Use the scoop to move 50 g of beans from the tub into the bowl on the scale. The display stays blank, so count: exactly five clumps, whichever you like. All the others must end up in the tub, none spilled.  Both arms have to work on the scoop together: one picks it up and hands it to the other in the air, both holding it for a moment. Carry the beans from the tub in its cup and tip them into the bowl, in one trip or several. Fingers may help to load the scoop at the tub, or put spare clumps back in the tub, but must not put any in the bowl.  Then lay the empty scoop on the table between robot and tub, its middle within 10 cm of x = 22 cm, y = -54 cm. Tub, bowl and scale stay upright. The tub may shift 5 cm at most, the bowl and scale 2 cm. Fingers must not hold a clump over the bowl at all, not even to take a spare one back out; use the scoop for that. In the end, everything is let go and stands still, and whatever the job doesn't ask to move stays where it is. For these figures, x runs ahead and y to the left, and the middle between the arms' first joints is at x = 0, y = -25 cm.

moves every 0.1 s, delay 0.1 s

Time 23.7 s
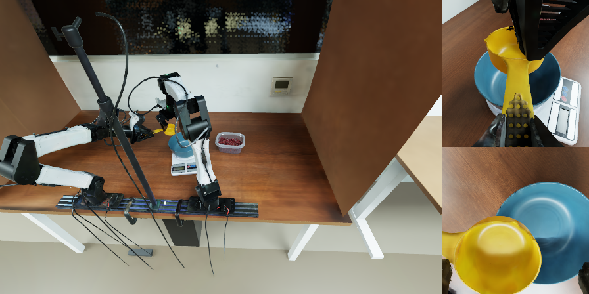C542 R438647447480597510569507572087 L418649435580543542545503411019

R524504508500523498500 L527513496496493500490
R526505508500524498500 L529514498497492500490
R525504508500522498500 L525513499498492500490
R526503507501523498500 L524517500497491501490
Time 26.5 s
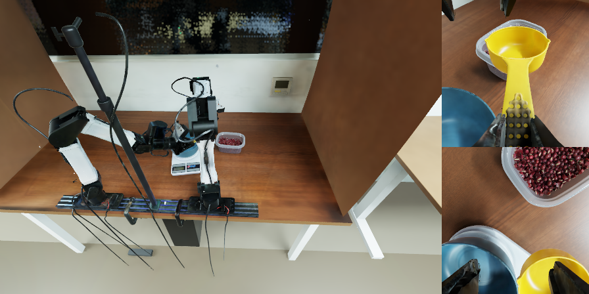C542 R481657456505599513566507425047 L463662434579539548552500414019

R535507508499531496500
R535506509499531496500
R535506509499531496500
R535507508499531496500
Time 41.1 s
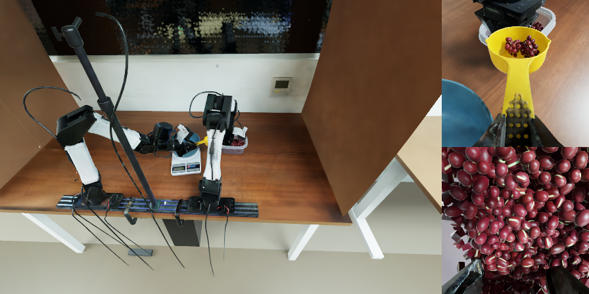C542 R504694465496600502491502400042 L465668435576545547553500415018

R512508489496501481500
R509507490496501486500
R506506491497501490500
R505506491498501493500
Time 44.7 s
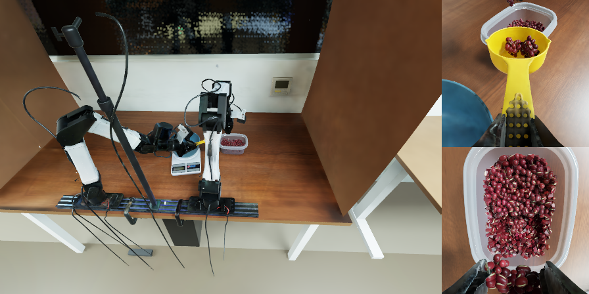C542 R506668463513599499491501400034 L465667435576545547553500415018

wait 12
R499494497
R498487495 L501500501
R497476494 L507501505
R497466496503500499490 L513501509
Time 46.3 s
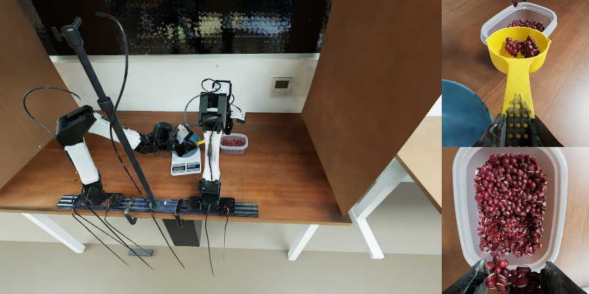C542 R505667461513599496491497400035 L465667435576545547553500415019

R497468498505500499490 L525501517
R498473500506500499490 L536501525
R498481502505499499490 L529503521
R498488502504499499490 L529506521
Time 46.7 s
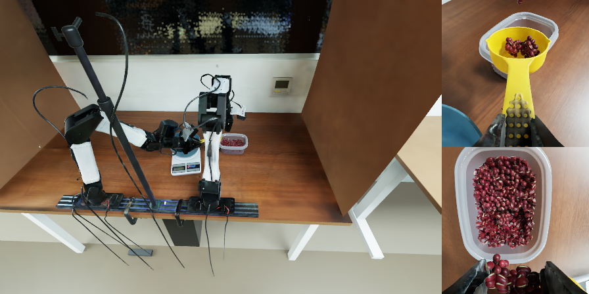C542 R505661459513599496491497400035 L471666439576544547553500415019

R498491502503499499490 L532506523
R498491502503499499490 L530506521
R498497502503499499490 L527507519
R498502502503499499490 L527507520
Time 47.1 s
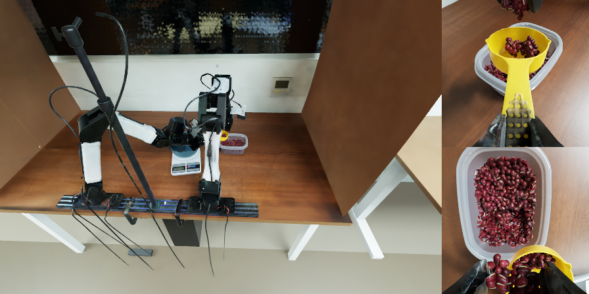C542 R505661459513599496491498400034 L480666445576544547553500415019

R498508500 L522507517
R498515497 L515508513
R498513496 L508508509
R498507496 L506508508
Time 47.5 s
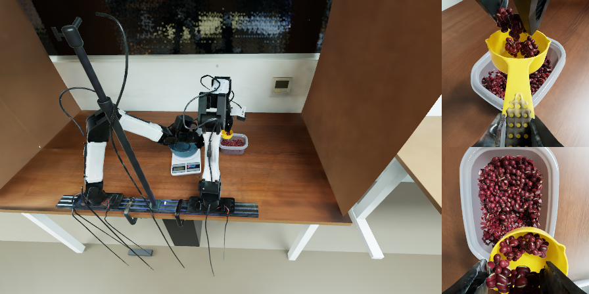C542 R505663460513599498491500400034 L485666448576544547553500415019

R498502497500500500514 L504508507
R498502498500500500512 L504509506
R497500500501500501509 L496509501
R497499502 L486506495
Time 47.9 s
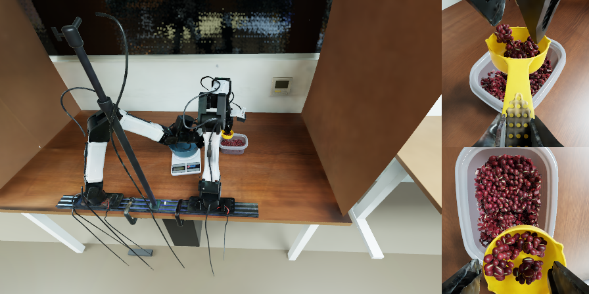C542 R505664460513599498491499400045 L486667448576544547553500415019

R496497504501499503500 L474503486
R496496506501499504500 L463501479
R496495509501500504500 L466489480
R496504508501500504500 L467483480502500497490
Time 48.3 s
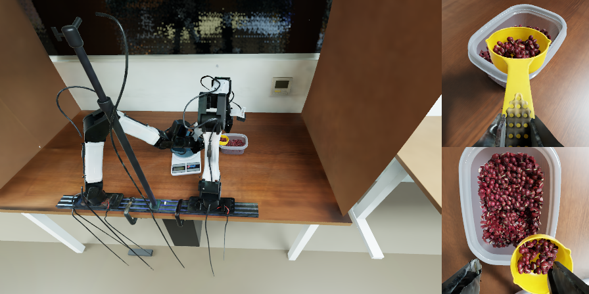C542 R505663461512599500491501400045 L479672443575548546552500415019

R496516508500500505500 L465485478502500497490
R496521505498499505500 L469491479
R496536501496499505488 L477493484
R496549498495499506488 L482494488
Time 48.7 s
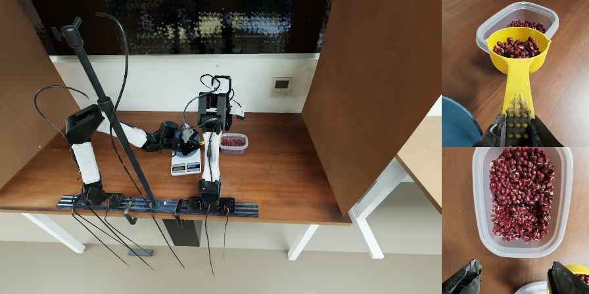C542 R504662464510599504491505401042 L469669437575547546552499415019

R496551496494499506494 L485495490
R495552494494499506500 L489495493
R497553495495499505500 L493495495
R497548493495499505500 L494495496
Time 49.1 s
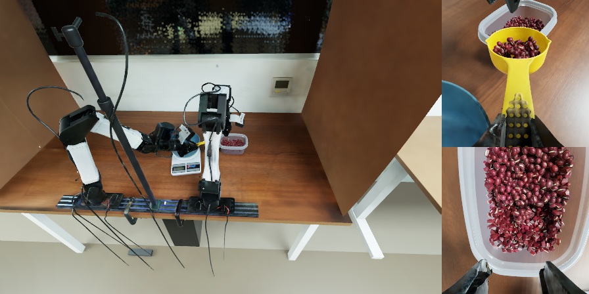C542 R502675465506600504491505401034 L466669435575547546552499415019

R498547491494500504500 L495496496
R499546492495500504500 L495495497
R501543492495500503500 L495495497
R501540490494500503500 L497495497
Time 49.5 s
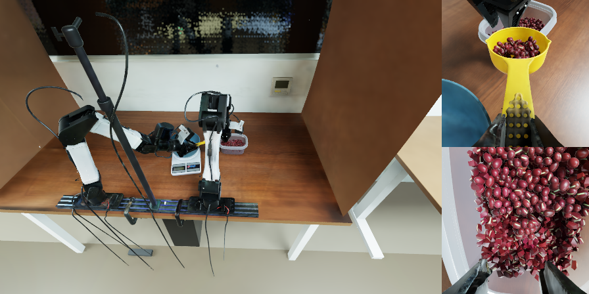C542 R502686465505600505491505401034 L465668435576546546552499415019

R502531491494500503500 L498498498
R502524492495500503500
R503518492496500501500
R505516492496500500500
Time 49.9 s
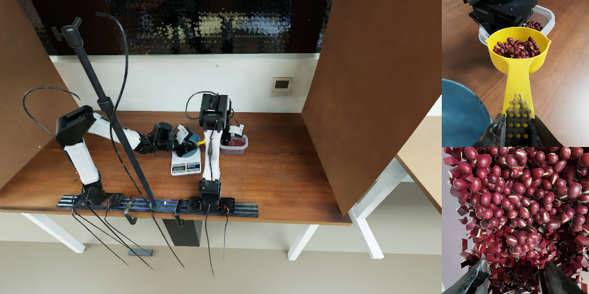C542 R502691464504600503491504400034 L465668434576545546552499415019

R508515492495500497500
R511514492495500494500
R514515492495500491500
R516516491495500489500
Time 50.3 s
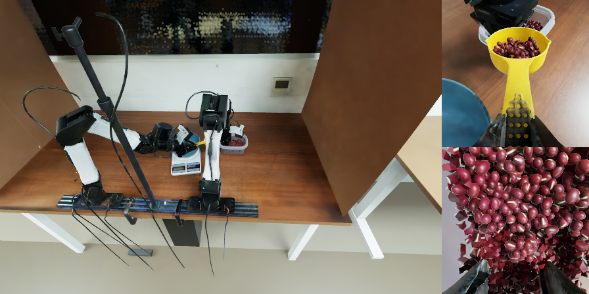C542 R503691464507600503491504400034 L465668434576545546552500415019

R514516490494500490500
R511516490494500492500
R507515492495500495500
R504516492495500497500
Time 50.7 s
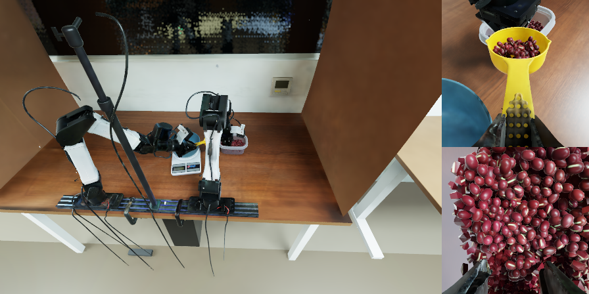C542 R506692464515599503491504400034 L465668434576545546552500415019

R502516492495500498476
R501517492495500498476
R500514493496500499489
R499510494496500499491
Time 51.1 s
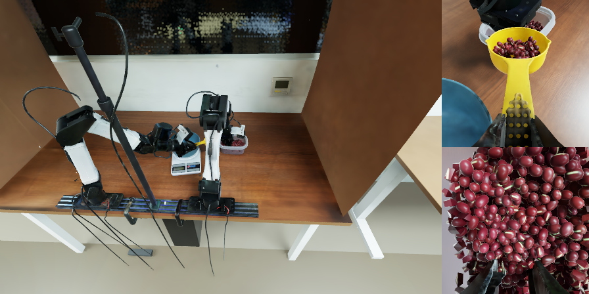C542 R507693463517599502492503400019 L465668434576545546552500415019

R498501495496500500491
R498493496497500500491
R498477498
R497463503500500502490
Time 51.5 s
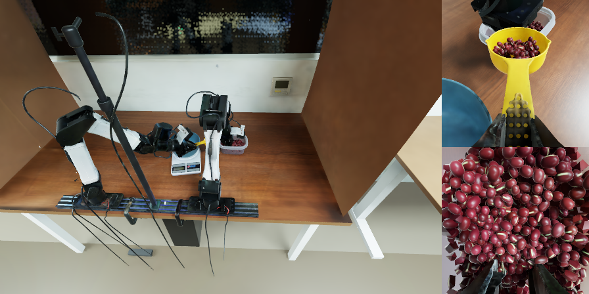C542 R507693461518598498492499400019 L465668434576545546552500415019

R498458509503500502490
R499454515507500501490
R498455512508500502490
R498455511508500502490
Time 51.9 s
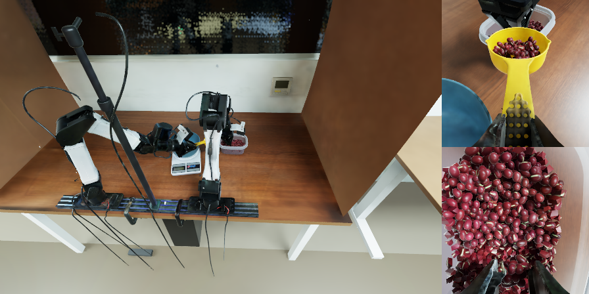C542 R507686460517598492492493401019 L465668434576545546552500415019

R498456512509500502490
R498460512509500502490
R498466510508500503490
R498468509508500503490
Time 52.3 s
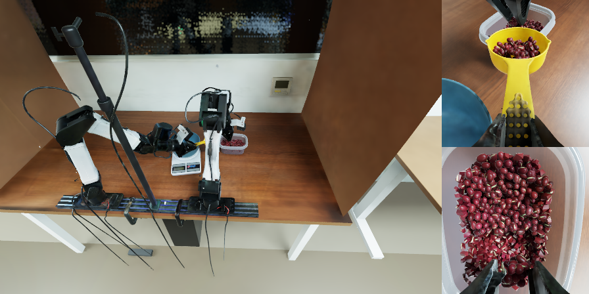C542 R507679460517598492492494401019 L465668434576545546552500415019

R498469509508500503490
R499468508508500502490
R499468508508500502490
R499468508508500502490
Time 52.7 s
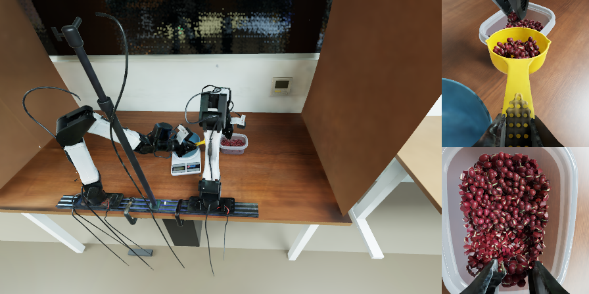C542 R506677460516598492492493401019 L465668434576545546552500415019

R499470508508500502490
R499473508508500502490
R499475507508500502490
R499476507508500502490
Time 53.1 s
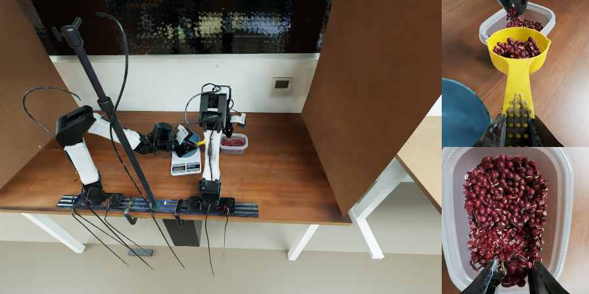C542 R506675461516598492492494401019 L465668434576545546552500415019

R499477507508500502490
R499477507508500502490
R499480506507500502490
R499488503504500502490
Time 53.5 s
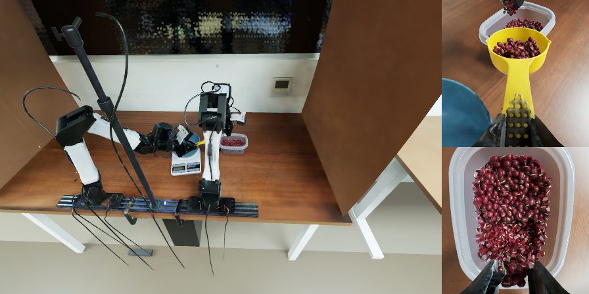C542 R506670462515599497491499400019 L465668434576545546552500415019

R500497501
R501502499
R502502500
R502502500
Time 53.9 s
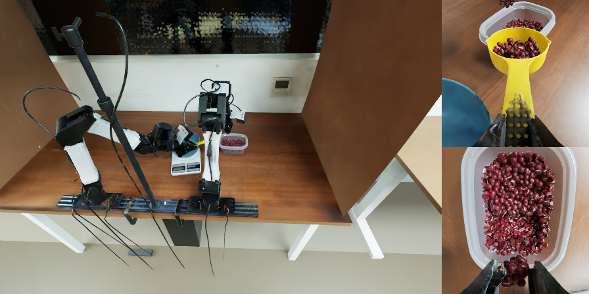C542 R505668462513599500492501400019 L465668434576545546552500415019

R502502500
R501502500
R501502500
R501502500
R501502500
R500502500
R500502500
R500502500
R500502500
R500502500
R500502500
R500502500
R500502500
R500502500
R499496498
R498489497 L501500500
R496479496 L506500504
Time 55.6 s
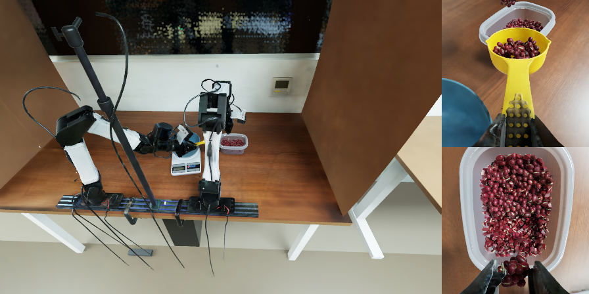C542 R506668462513599499492500400019 L465668434576545546552500415019

R495471496 L511500507
R495474497 L522500515
R496478499503500499490 L533500523
R496485499503500499490 L540502528
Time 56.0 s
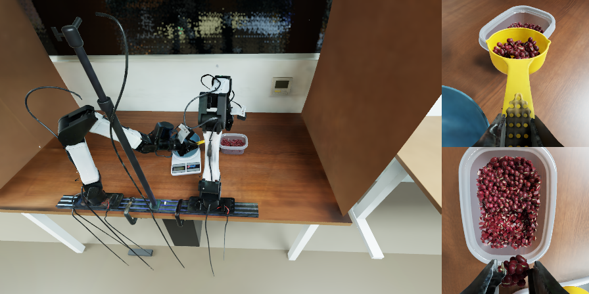C542 R506662460513599497492498400019 L468667436577544547552500415018

R497488500503500499490 L540506528
R497491500503500499490 L530506520
R497494500503500499490 L527506520
R497498500503500499490 L529506523
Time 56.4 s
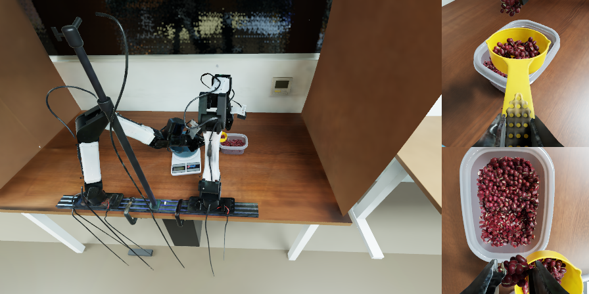C542 R505661460513599497492498400019 L478667443577544547552500415018

R497505499 L528506522
R496511498 L521507519
R496511494 L512508514
R496506494 L508507511
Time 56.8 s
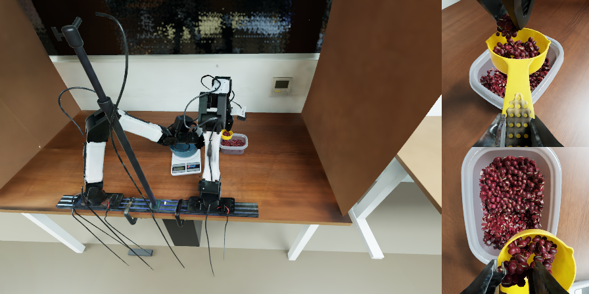C542 R506664461513599498492499400019 L485666447577544547552500415018

R496501495501500499514 L505508509
R496498495501500499511 L505507509
R496497495501500499507 L505506509
R496497495 L505506509
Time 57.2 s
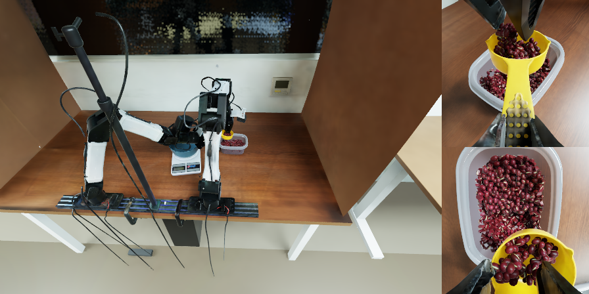C542 R506665461513599497492498400030 L486667448577544547552500415018

R496497495 L502506507
R496497495 L500504505
R495492497502500499500 L500501503
R495487499503500499500
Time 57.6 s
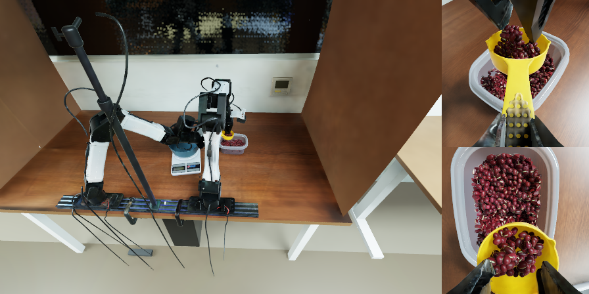C542 R505665460513599497491498400030 L487669449576545547552500415018

R495485500503500499500
R495484501
R495484502
R496482504504500499500
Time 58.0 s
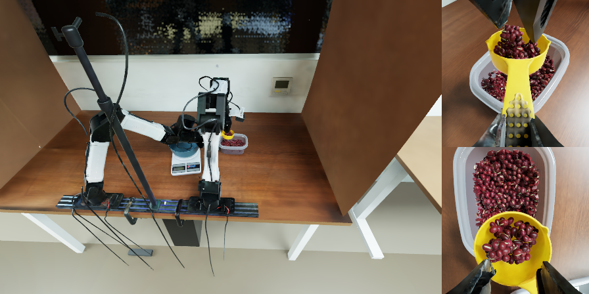C542 R503663459513599498492499400030 L487668450576545546552500415018

R497483505504500499500
R498483504504500499500
R497483505504500499500
R497483504504500499500
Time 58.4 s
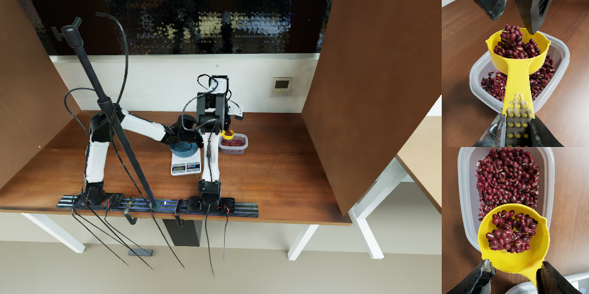C542 R502660459513599499491501400030 L487668450576545546552500415018

R498485504503500499500
R499487504503500499500
R500490504503500499500
R500491503
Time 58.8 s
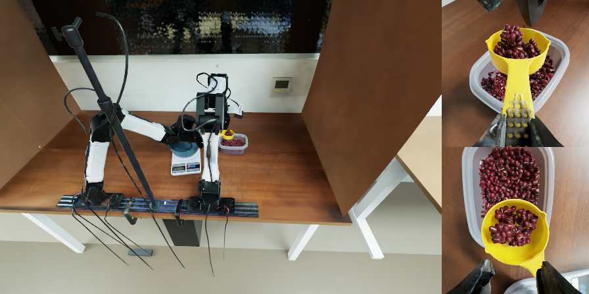C542 R502658460513599500491501400030 L487668450576545546552500415018

R500491503
R500491503
R500492502
R500495502
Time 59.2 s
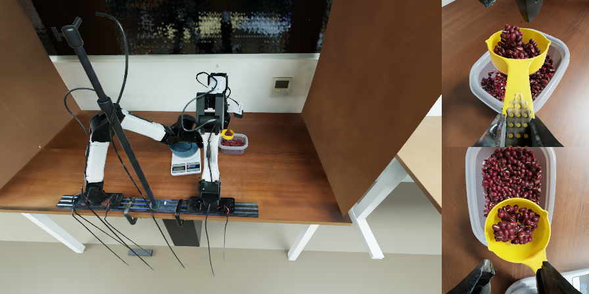C542 R502657460513599502491503400030 L487668450576545546552500415018

R501497501
hold
hold
hold
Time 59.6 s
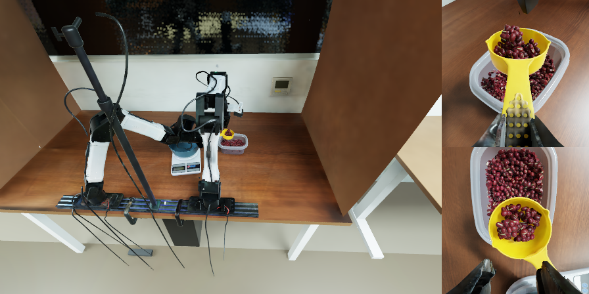C542 R502656461514599503491504400030 L487668450576545546552500415018

hold
R508498500 L493499499
R516496501501500499500 L486498498
R528493501 L473495496
R541492499501499498500 L462491493
R541492498 L464480493
